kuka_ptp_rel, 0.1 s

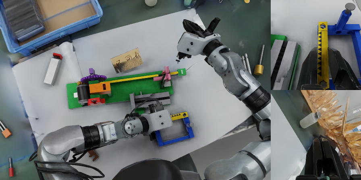R joints -42 -72 28 -5 21 17 12, 407 -225 169, 90 23 -36, 43 -49 76, 0. L joints -84 34 -103 -13 -66 10 2, 170 -111 30, -4 -80 -59, -100 6 -1, 17. Camera 155 4 824, 17 -5 -98, -30 -95 0

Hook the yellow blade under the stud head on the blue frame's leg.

L: PTP_REL {A1 -0.77, A2 -0.93, A3 0.08, A4 0.21, A5 -0.94, A6 1.48, A7 0.38}
L: GRIP(0.0)
